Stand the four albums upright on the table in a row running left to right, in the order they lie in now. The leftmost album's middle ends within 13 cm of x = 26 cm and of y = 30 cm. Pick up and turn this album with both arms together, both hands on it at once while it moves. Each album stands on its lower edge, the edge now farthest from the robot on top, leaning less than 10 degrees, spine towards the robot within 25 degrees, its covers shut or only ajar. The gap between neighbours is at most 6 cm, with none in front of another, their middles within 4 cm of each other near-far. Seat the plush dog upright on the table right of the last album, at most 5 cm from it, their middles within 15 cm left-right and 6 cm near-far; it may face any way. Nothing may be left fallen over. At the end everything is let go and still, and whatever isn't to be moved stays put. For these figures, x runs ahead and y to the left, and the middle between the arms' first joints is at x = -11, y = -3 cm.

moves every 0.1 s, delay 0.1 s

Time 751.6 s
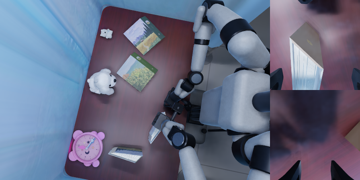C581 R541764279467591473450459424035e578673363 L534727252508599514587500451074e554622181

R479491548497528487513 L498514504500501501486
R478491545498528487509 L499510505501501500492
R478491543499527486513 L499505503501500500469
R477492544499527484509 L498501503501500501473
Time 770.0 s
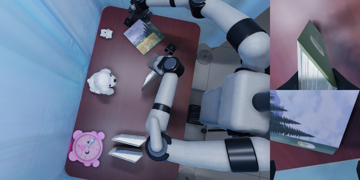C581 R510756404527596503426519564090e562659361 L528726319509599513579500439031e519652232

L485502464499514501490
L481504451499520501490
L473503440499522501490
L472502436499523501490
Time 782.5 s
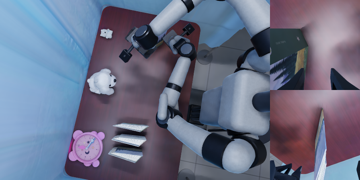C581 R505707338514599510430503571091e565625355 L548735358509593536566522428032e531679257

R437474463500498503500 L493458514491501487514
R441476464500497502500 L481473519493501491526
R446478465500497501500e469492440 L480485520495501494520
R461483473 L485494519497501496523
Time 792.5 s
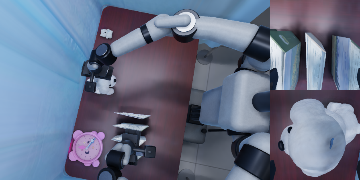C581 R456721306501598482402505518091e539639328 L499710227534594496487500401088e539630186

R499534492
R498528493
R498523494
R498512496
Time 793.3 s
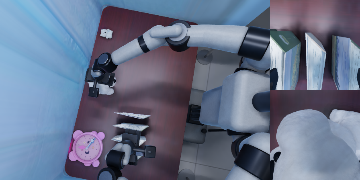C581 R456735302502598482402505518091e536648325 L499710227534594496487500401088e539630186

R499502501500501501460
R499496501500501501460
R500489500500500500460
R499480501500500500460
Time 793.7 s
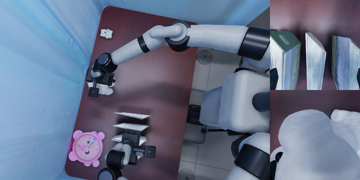C581 R456735302501598482402504518086e537647325 L499710227534594496487500401088e539630186

R499473502
R500475502
R501483502
R502491501
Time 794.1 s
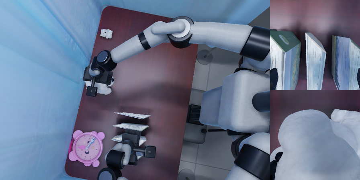C581 R455728302499598482402502518085e537644326 L499710227534594496487500401088e539630186

R502495501
R502496501
R502496500
R502496501
R502496500
R501496500
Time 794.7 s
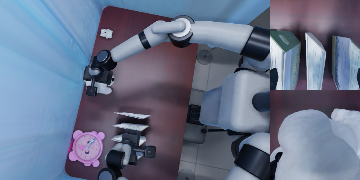C581 R455727303500598482402503518085e538643326 L499710227534594496487500401088e539630186

R501498500
hold
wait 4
R509500497
R517500495
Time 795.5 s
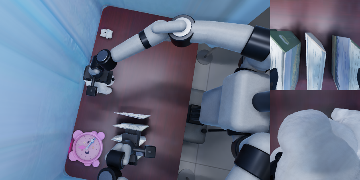C581 R457726302501598482402505518084e538642328 L499710227534594496487500401088e539630186

R530500491
R541500491
R551500489
R553499489
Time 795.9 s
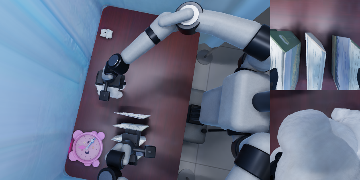C581 R473727296503598481402506517084e544637336 L499710227534594496487500401088e539630186

R554499488
R553499487
R548500487e515502520
R543501488e511506517
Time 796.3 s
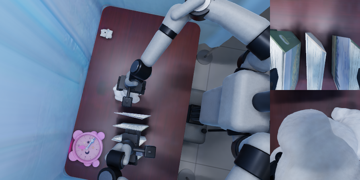C581 R494728290503598481402506518084e551633344 L499710227534594496487500401088e539630186

R527504485
R513506483
R501510484
R498512482
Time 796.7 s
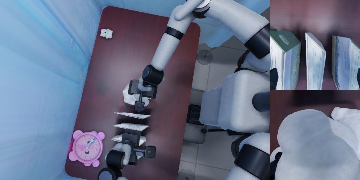C581 R508729285502598483402505519083e552636348 L499710227534594496487500401088e539630186

R496513487
R494512495
R495507498500501502514
R496503498500501502508
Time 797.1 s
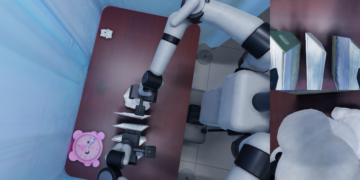C581 R508733281503598482402506518083e550640346 L499710227534594496487500401088e539630186

R496501498500500502507
R496501499
R496501499
R497501498
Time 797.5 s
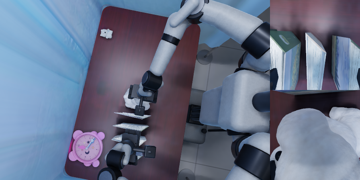C581 R508734281502598482402505519089e549640346 L499710227534594496487500401088e539630186

R497501499
R498501500
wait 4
R499492501
R499484502
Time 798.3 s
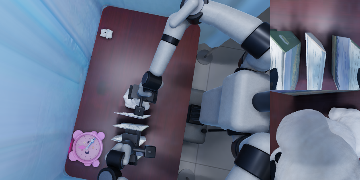C581 R508734281501598482402505519089e549640346 L499710227534594496487500401088e539630186

R499470505
R501460508
R506458512
R509461516
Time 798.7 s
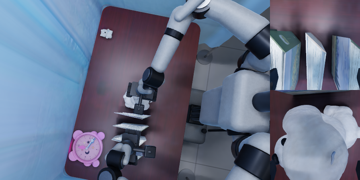C581 R506723283499598482402502518089e553633347 L499710227534594496487500401088e539630186

R515466522
R519469525
R517478520
R513486516
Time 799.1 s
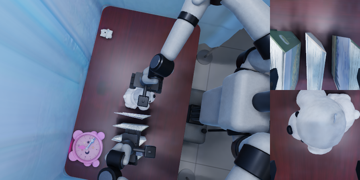C581 R511709291499598482402502519089e563622352 L499710227534594496487500401088e539630186

R510494507
R507497503
R505499500
R505499499
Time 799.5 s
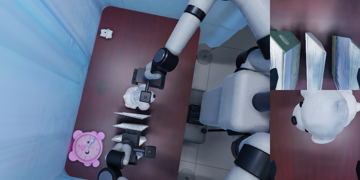C581 R513707294499598482402503520089e568620354 L499710227534594496487500401088e539630186

R505500499
R505500499
R503500500
hold
hold
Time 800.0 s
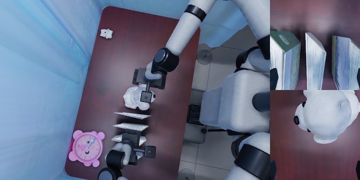C581 R514707293500598482402504519089e568619354 L499710227534594496487500401088e539630186

hold
hold
hold
hold
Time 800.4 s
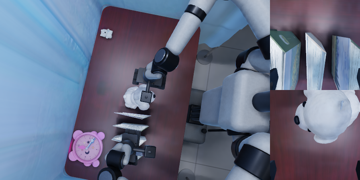C581 R514707293500598482402504519089e568619354 L499710227534594496487500401088e539630186

hold
hold
hold
hold
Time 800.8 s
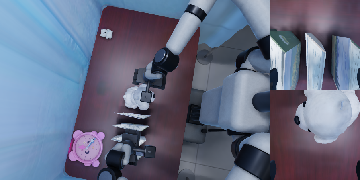C581 R514707293500598482402504519089e568619354 L499710227534594496487500401088e539630186

hold
hold
hold
hold
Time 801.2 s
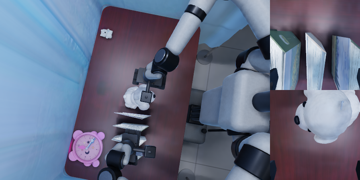C581 R514707293500598482402504519089e568619354 L499710227534594496487500401088e539630186

done
